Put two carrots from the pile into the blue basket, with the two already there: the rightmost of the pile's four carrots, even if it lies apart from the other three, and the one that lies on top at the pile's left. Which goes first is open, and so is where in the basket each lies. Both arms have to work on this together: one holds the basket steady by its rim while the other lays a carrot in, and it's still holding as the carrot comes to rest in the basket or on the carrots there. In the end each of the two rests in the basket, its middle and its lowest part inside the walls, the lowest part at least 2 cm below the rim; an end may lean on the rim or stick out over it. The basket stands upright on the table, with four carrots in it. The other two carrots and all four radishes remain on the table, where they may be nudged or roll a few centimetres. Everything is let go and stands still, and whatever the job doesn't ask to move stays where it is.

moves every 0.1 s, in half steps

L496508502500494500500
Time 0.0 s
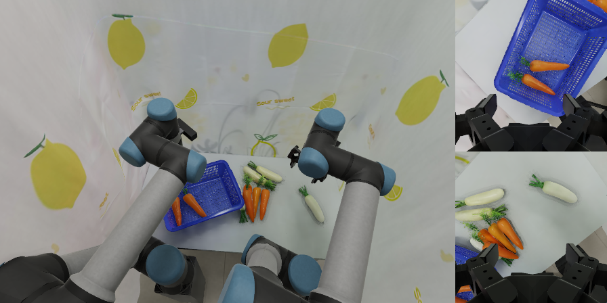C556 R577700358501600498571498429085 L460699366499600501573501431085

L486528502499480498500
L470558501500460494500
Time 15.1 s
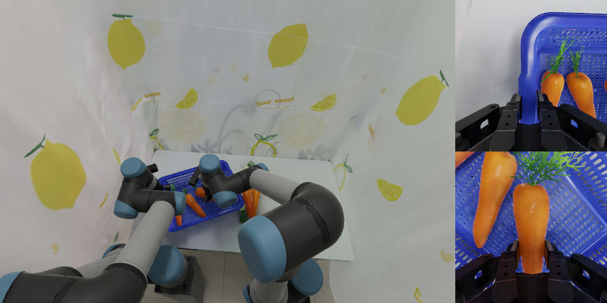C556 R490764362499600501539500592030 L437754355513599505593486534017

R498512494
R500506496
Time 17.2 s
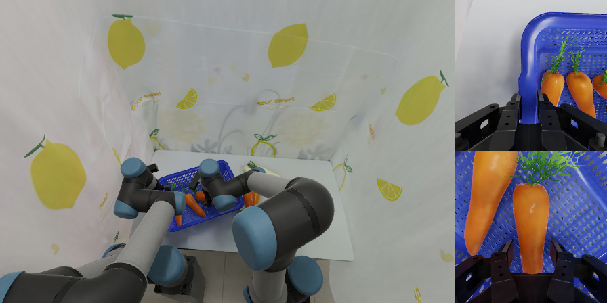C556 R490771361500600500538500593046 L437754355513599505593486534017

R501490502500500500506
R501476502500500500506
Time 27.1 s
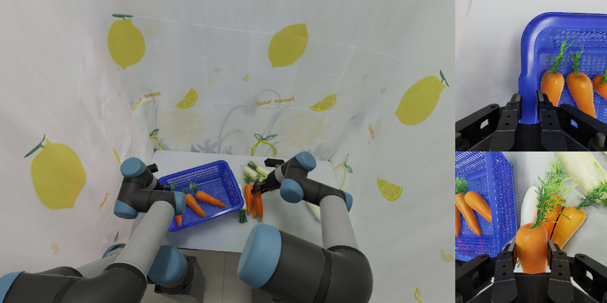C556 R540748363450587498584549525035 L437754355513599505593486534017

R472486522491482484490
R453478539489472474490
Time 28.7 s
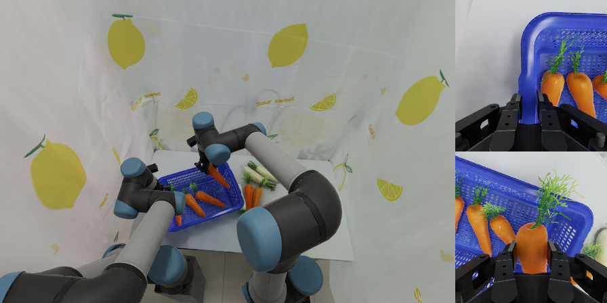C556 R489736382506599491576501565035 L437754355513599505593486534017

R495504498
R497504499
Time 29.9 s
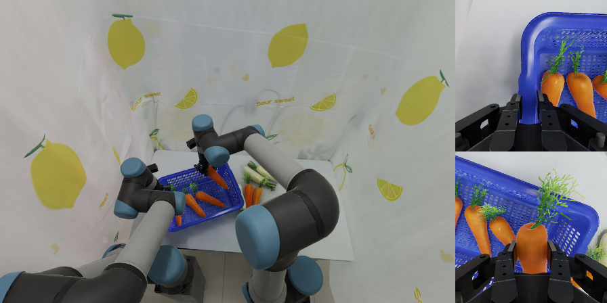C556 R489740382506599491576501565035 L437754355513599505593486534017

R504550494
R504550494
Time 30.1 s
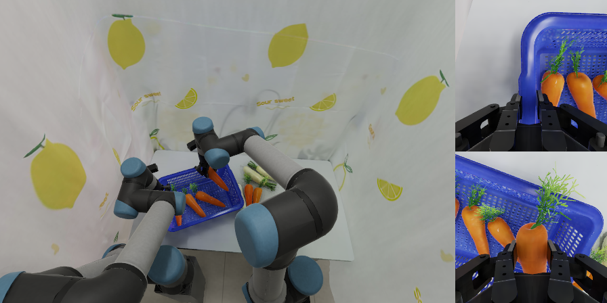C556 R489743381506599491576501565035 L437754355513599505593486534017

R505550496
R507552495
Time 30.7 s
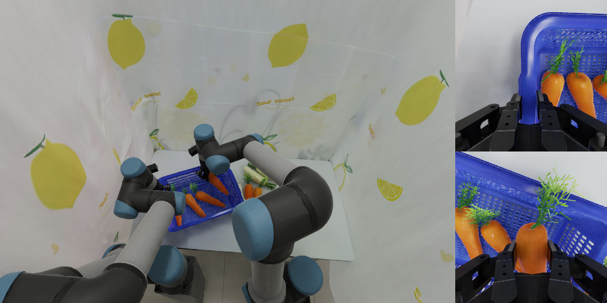C556 R490751381506599491576501565035 L437754355513599505593486534017

R507550495
R507552495
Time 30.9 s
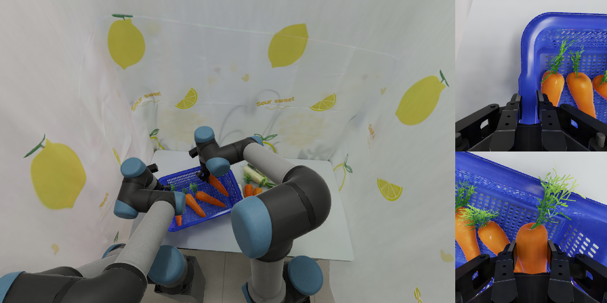C556 R490754380506599491576501565035 L437754355513599505593486534017

R507552495
R507552495500498500490
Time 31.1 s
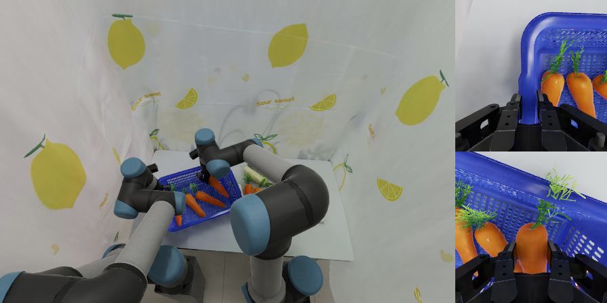C556 R490757380506599491576501565035 L437754355513599505593486534017

R506552493
R506552493
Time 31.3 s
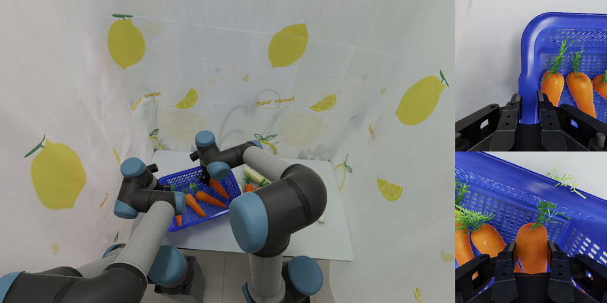C556 R490760380506599491576501565035 L437754355513599505593486534017

R506552493
R507550495
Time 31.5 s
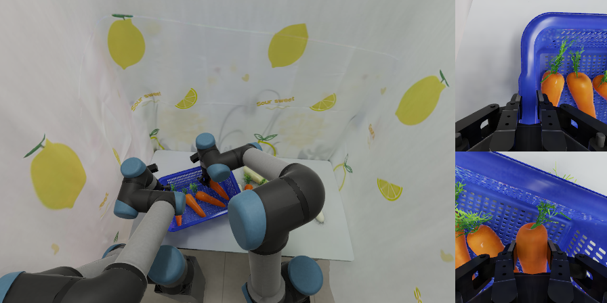C556 R490763379506599491576501565035 L437754355513599505593486534017

R507546495
R507542495
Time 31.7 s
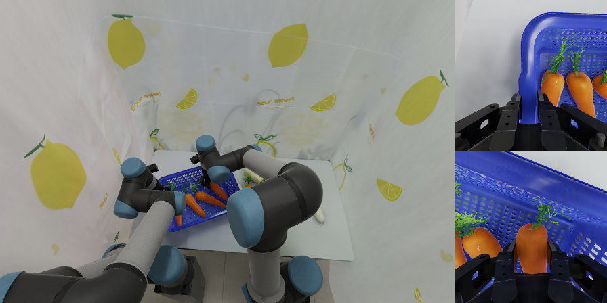C556 R490766379506599491576501565035 L437754355513599505593486534017

R505534496
R505528496
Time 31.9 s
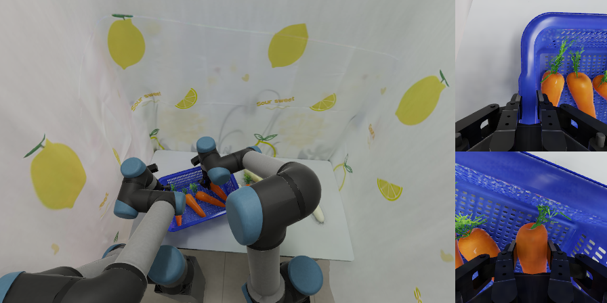C556 R491768379506599491576501565035 L437754355513599505593486534017

R504520498500500500517
R504514498500500500517
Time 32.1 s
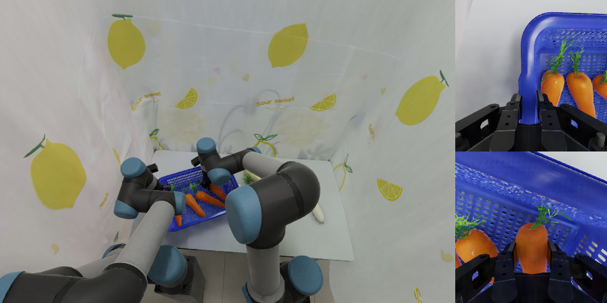C556 R491769379506599491576501565035 L437754355513599505593486534017

R504510498500500500517
R504506498500500500517
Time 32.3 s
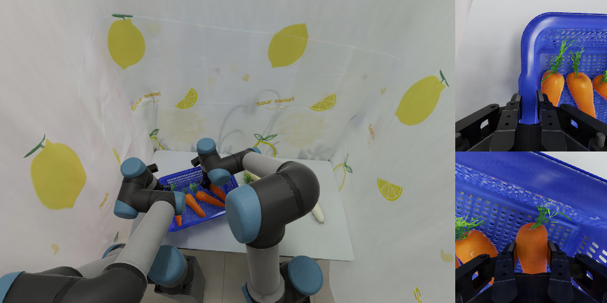C556 R491770379506599491576501565041 L437754355513599505593486534017

R504504498500500500517
R504504498500500500506
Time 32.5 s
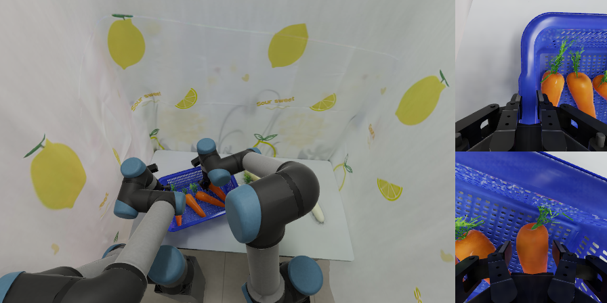C556 R491770379506599491576501565052 L437754355513599505593486534017

R502492499
R501478502
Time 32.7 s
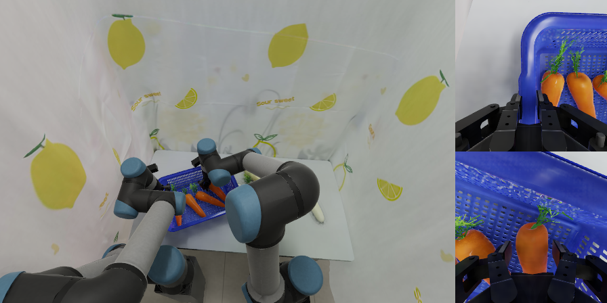C556 R491770379506599491576501565052 L437754355513599505593486534017

R499466503
R498456505
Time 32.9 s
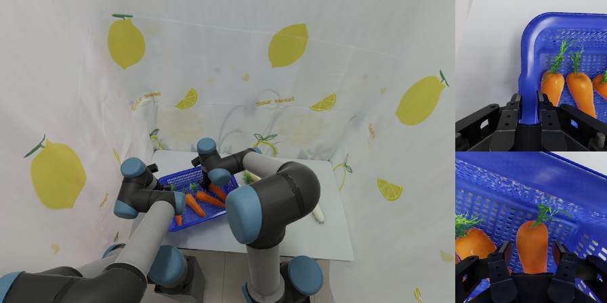C556 R491769379506599490576501565053 L437754355513599505593486534017

R496448506
R497444508
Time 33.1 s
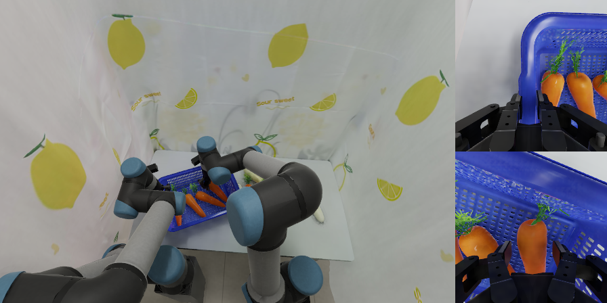C556 R491766379507599490576501565053 L437754355513599505593486534017

R495442509
R494448507
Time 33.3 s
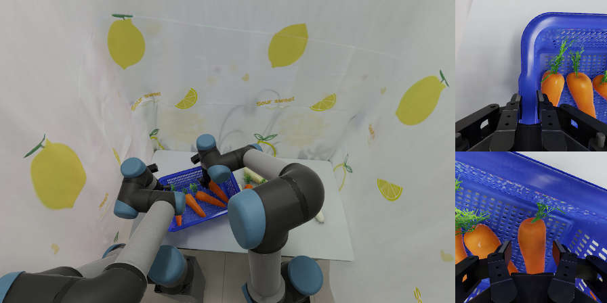C556 R491763379507599490576501565053 L437754355513599505593486534017

R496460506
R496472506
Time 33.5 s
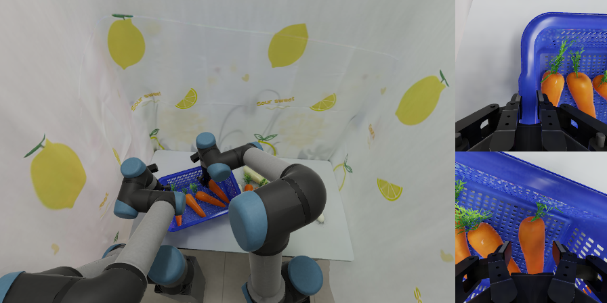C556 R491761379507599490576501565053 L437754355513599505593486534017

R497480503
R497486503
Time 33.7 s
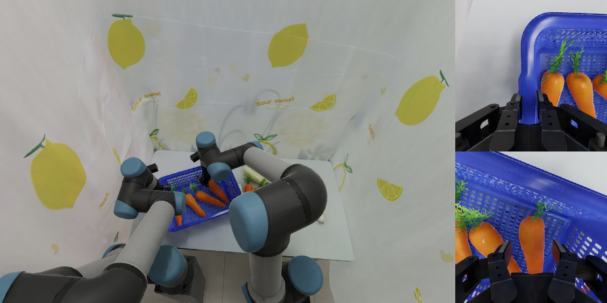C556 R491760379507599490576501565053 L437754355513599505593486534017

R497488503
R497490503
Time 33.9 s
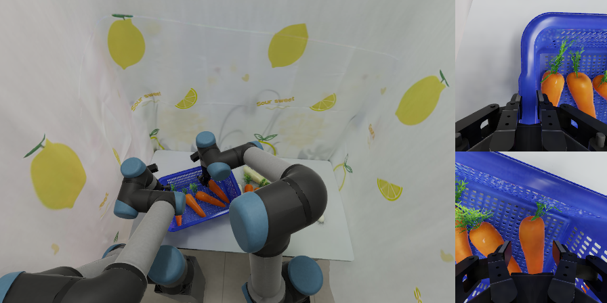C556 R491760379507599490576501565053 L437754355513599505593486534017

R497490503
R497494503
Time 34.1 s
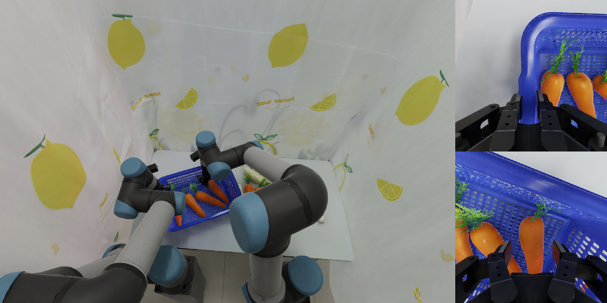C556 R491759380506599491576501565053 L437754355513599505593486534017

R498496501
hold
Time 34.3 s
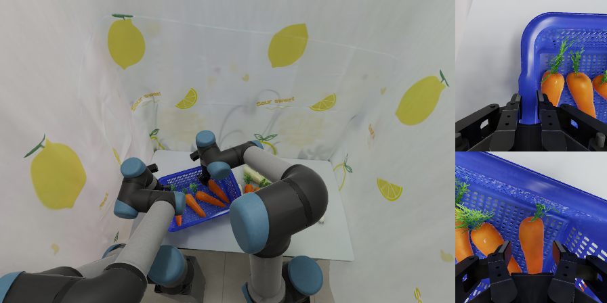C556 R491759380506599491576501565053 L437754355513599505593486534017

hold
hold
hold
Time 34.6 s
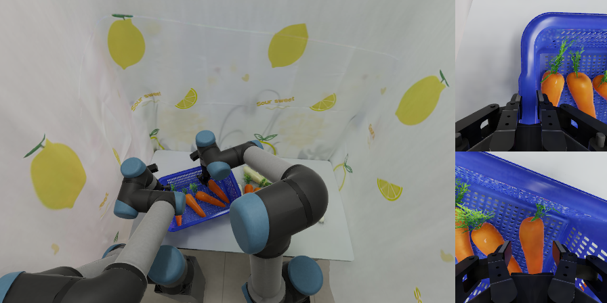C556 R490759380506599491576501565053 L437754355513599505593486534017

R500492500 L500500500500500500531
R500482500 L500500500500500500531
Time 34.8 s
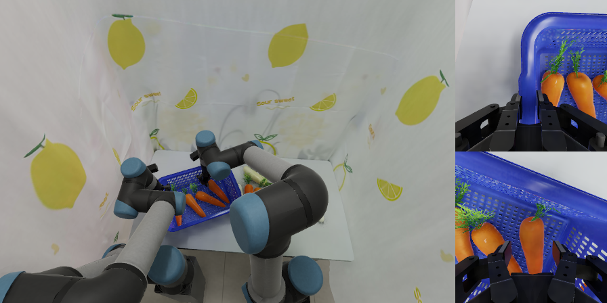C556 R490758380506599491576501565053 L437754355513599505593486534017

R500472500 L500500500500500500531
R500466500 L500500500500500500531
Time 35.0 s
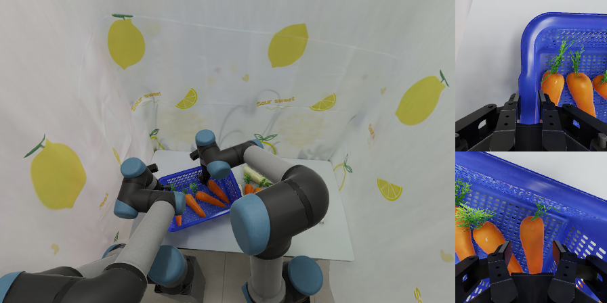C556 R490757380506599491576501565053 L437754355513599505593486534029

R500460500 L499488498500500500527
R500456500 L497478499500500500512
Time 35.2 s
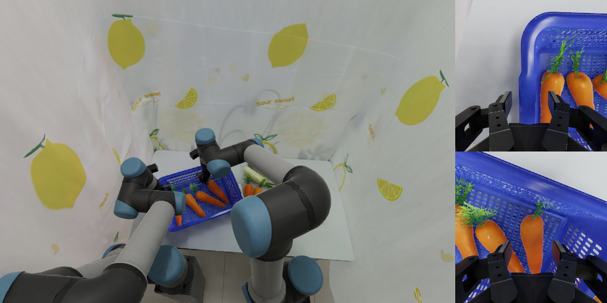C556 R490755380506599491576501565053 L437754355513599504593486534048

R500452500 L496466500
R500452500 L496460500
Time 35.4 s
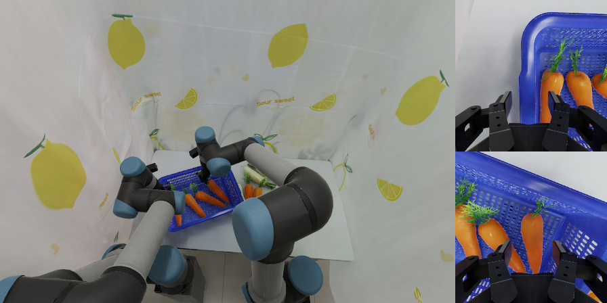C556 R490752380506599491576501565053 L437752354513599504593486534048

R500450500 L494456500
R500450500 L494452500
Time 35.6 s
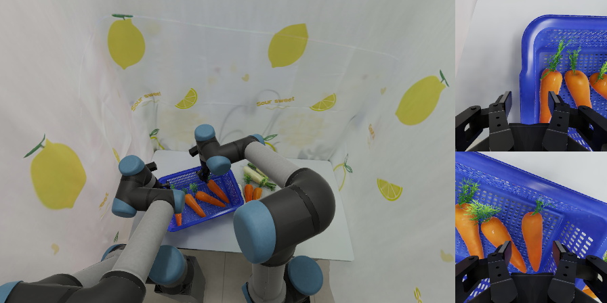C556 R490749380506599491576501565053 L436750354513599504593486534048

R500450500 L494452500
R500450500 L493450499
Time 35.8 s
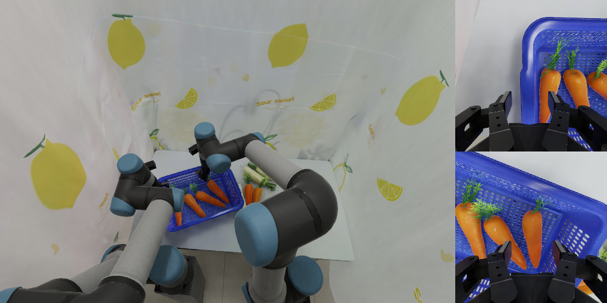C556 R490746380506599491576501565053 L436747354513599504593486534048

R500450500 L493450499
R500450500 L493452499
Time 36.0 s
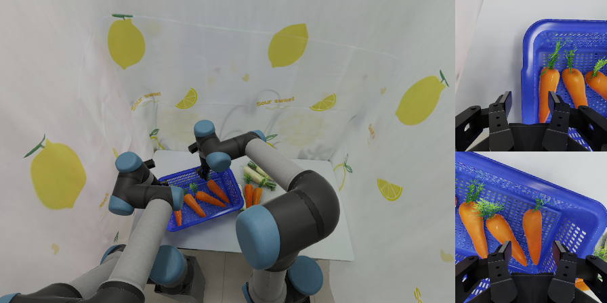C556 R490743380506599491576501565053 L436744354513599504593487534048

R500462500 L494462500
R501474502 L496474502
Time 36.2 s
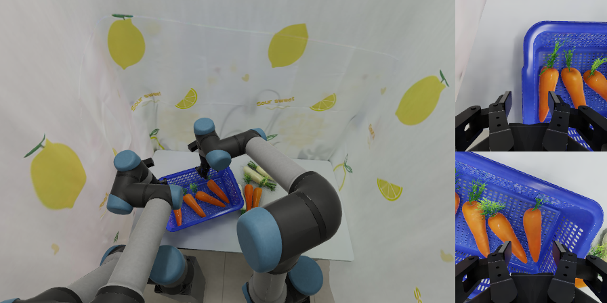C556 R490741380506599491576501565053 L435742354513599504593487534048

R501486502 L496484502
R501494502 L498490501
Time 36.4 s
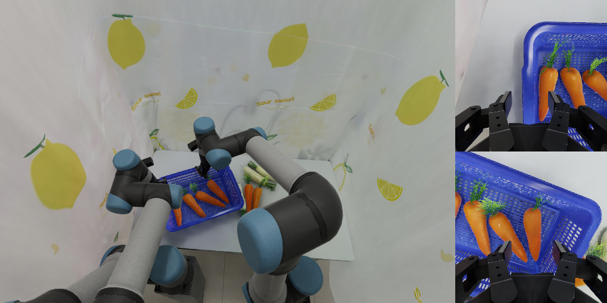C556 R490740380506599491576501565053 L435741354513599504593487534048

R501496502 L498494501
R500498500 L499494503
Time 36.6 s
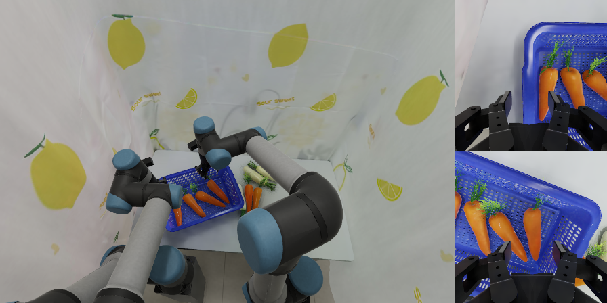C556 R490739380506599491576501565053 L435741354513599504593487534048

L499496503
hold
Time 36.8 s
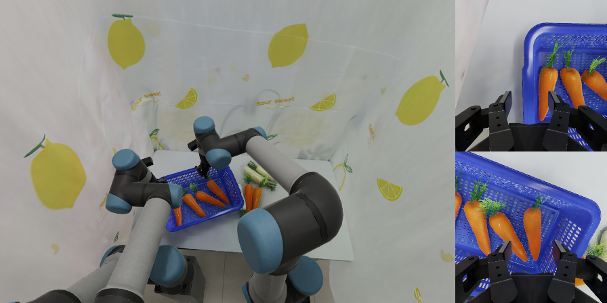C556 R490739380506599491576501565053 L435740354513599504593486534048

hold
hold
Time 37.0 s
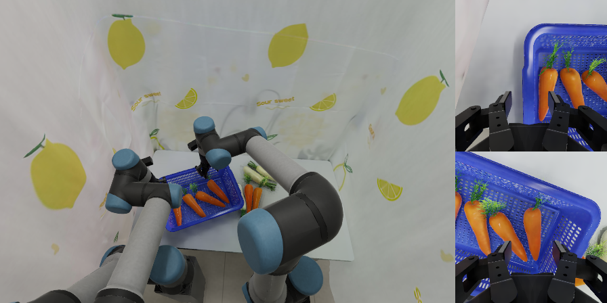C556 R490739380506599491576501565053 L435740354513599505593486534048

hold
hold
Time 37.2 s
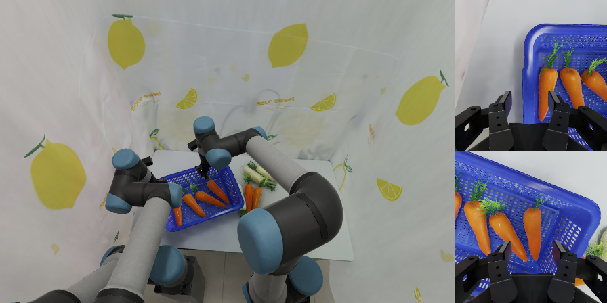C556 R490739380506599491576501565053 L435740354513599505593486534048

hold
hold
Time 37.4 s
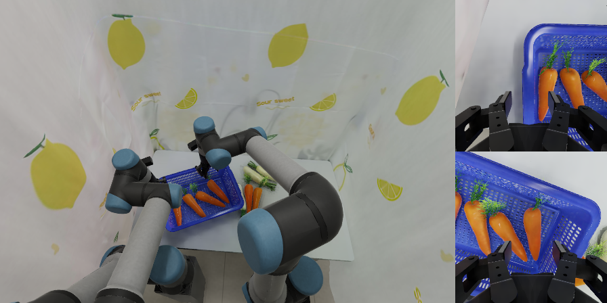C556 R490739380506599491576501565053 L435740354513599505593486534048

hold
hold
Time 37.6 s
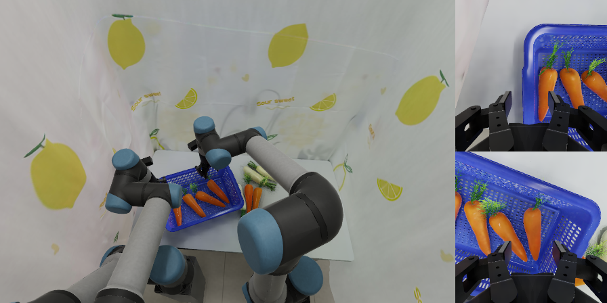C556 R490739380506599491576501565053 L435740354513599505593486534048

hold
hold
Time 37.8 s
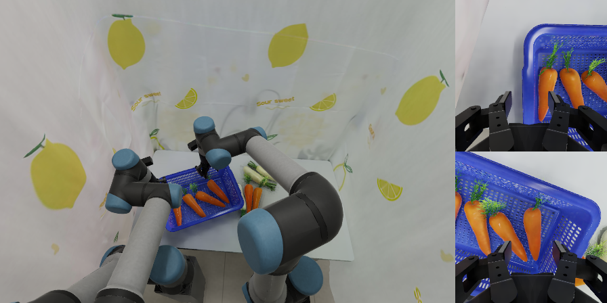C556 R490739380506599491576501565053 L435740354513599505593486534048

hold
hold
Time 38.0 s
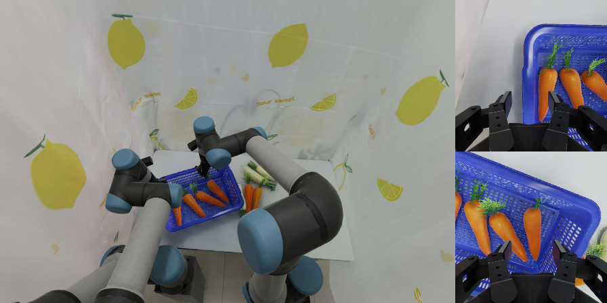C556 R490739380506599491576501565053 L435740354513599505593486534048

done
